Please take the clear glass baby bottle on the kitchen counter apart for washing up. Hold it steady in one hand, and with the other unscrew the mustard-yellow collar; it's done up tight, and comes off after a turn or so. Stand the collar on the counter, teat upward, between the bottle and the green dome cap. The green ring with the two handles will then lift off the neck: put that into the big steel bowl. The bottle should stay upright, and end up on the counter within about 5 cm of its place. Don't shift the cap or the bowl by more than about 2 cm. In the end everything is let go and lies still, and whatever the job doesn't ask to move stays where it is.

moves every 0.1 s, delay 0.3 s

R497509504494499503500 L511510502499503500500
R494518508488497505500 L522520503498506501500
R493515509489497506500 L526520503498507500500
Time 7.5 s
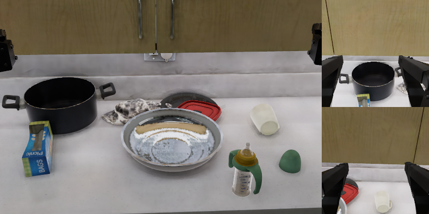C530 R576547401498492600600492501065 L425548396491495599599504509065

R493511509490497506500 L528521503499508499500
R492511510490497506500 L528524504498507499500
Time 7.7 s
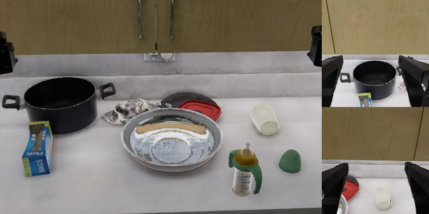C530 R576550402498497600600493502065 L426551396492496600599505508065

R492511510489497506500 L531528504498508500500
R493504507494498504500 L522518502499506499500
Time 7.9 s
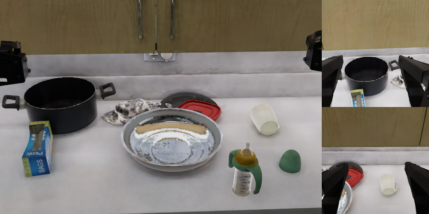C530 R575554403497505600600497503065 L431555397497497600600506503065

R494504507493498504500 L521517502499506500500
R493507509491498505500 L524521503498506501500
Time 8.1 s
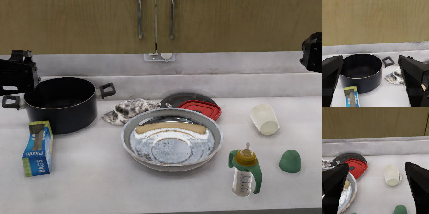C530 R574558404496513599600500504065 L435559398501499600600506499065

R492511510489498506500 L532526504498509500500
R493504507494498505500 L523517502499507500500
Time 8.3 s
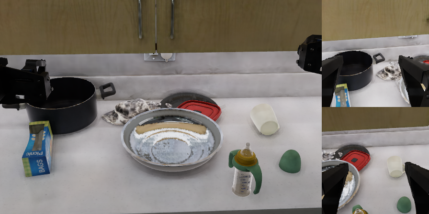C530 R573561405495519598600502505065 L440563398505500600600506495065

R493504507494498505500 L521517502499506501500
R493507509491499505500 L525520502499507501500
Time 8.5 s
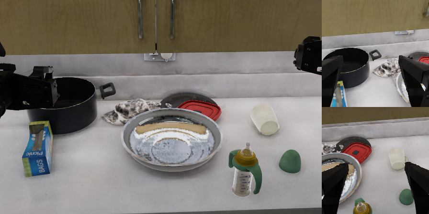C530 R572564406494526596600505505065 L444567399509502600599506491065

R492511511489499506500 L533526502499509501500
R493504508493499504500 L524516501500507500500
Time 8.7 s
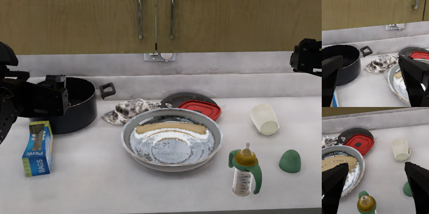C530 R571566407493531595600508504065 L447571400512503599599506488065

R492504508493499504500 L523515501499506500500
R492507510492500504500 L525519501499507500500
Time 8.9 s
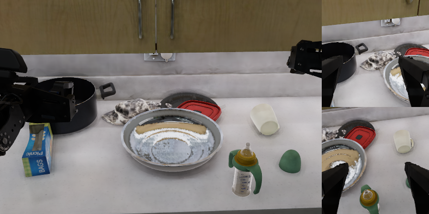C530 R570569408493538592599511504065 L452575401516505599598507484065

R491511511489500505500 L533524502499509500500
R493504509494500503500 L524513502500507500500
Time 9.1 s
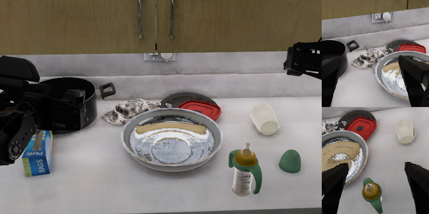C530 R569572409492543590599513503065 L456579401520506598598507480065

R493504509493500504500 L524511503501507499500
R492506510491501504500 L528514504500508499500
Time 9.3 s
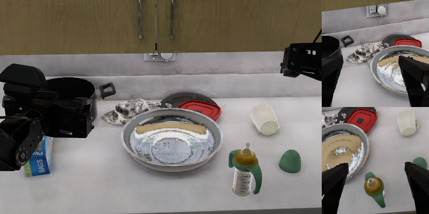C530 R568575411491549587599515502065 L460584401523508597597508476065

R491510511489501504500 L534519504500509499500
R493503508494500503500 L525510502501507499500
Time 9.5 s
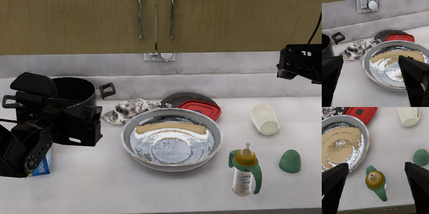C530 R567577412491554584599517500065 L463588402527510596596508472065

R493504509494501503500 L525510503501507499500
R492506511492502503500 L528514504500507499500
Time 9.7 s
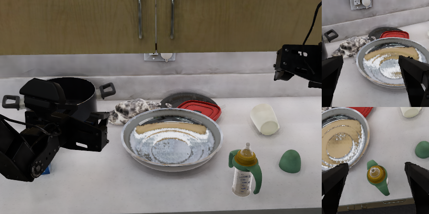C530 R566581413490560579598519498065 L467592403531511594594508468065

R491509512489501503500 L534519504499509499500
R493503509494500502500 L526511502500507498500
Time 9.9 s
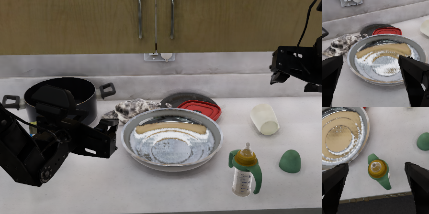C530 R566583413490565576598520496065 L471595403535512593593508464065

R493503509494501502500 L525510503501506498500
R492505511492502503500 L529514503500507499500
